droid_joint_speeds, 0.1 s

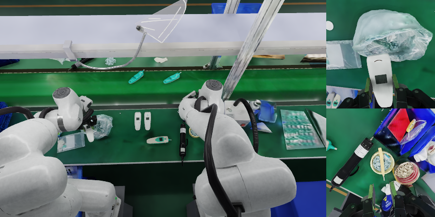R joints -32 -24 42 -156 24 136 -50, 378 -237 160, 0 1 -100, 67 -75 -1, 32. L joints -5 -18 21 -159 11 141 -10, 364 378 143, -1 0 -100, 30 -96 0, 40. Camera -97 -8 1145, 50 -3 -87, -3 -100 1

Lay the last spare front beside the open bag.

[0.00, 0.00, 0.00, 0.00, 0.00, 0.00, 0.00, 0.63, -0.38, 0.30, -0.29, 0.26, -0.30, 0.00, -0.11, 0.99]
